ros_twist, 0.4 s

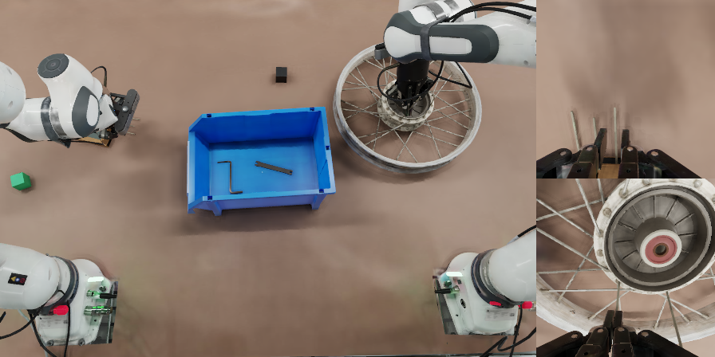R 435 -374 141, -41 -15 -90, 33 -95 1, 2. L 452 447 28, 6 -2 -100, -96 27 -6, 17. Camera -81 4 1065, 33 1 -94, -1 -100 -1

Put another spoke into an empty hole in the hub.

right_twist: {linear: {x: 0.007, y: 0.002, z: -0.036}, angular: {x: 0.00, y: -0.01, z: 0.00}}
right_gripper: {position: 0.000}
left_twist: {linear: {x: 0.000, y: 0.000, z: 0.000}, angular: {x: 0.00, y: 0.00, z: 0.00}}
left_gripper: {position: 0.016}
